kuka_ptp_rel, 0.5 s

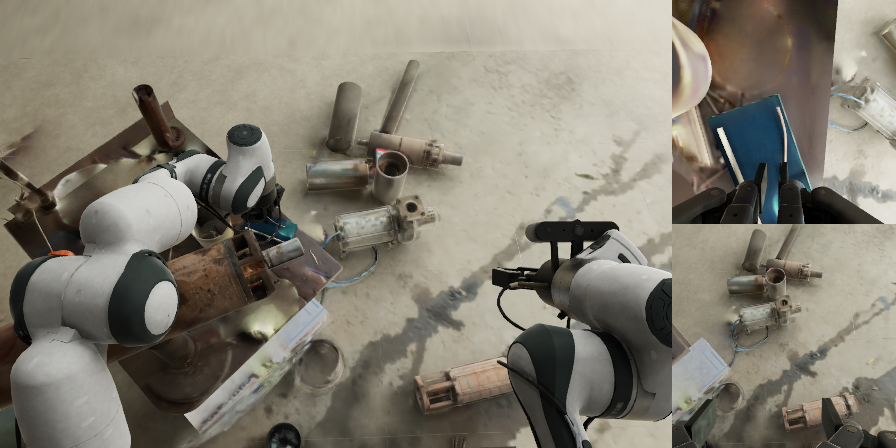R joints -2 -64 -10 -163 -6 127 -6, 348 -364 390, 47 1 -88, -2 -100 -2, 89. L joints 3 41 -20 -99 17 136 -72, 643 137 56, -1 0 -100, 73 -68 0, 15. Camera 71 -13 1158, 44 -3 -90, -3 -100 1

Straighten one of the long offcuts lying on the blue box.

L: PTP_REL {A1 -0.50, A2 -0.07, A3 0.54, A4 0.01, A5 -0.52, A6 0.09, A7 0.26}
L: GRIP(14.0)
